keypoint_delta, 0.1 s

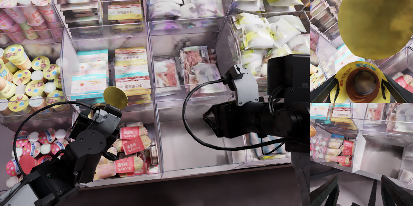R 153 465 197, -37 83 41, 91 24 33, 60. L -142 557 237, 5 38 92, 86 46 -24, 61. Camera 945, 1 90 44, 100 -1 0

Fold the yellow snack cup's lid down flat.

R480509493482484484453491494 L516502481533496484555492506
